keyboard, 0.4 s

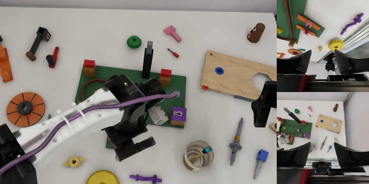R 327 558 254, -1 56 83, 100 0 1, 91. L -36 750 221, -1 100 -1, 47 0 -88, 91. Camera 863, 4 90 44, 100 -4 0

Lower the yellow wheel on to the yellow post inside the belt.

L> a13 f1 s47 q10
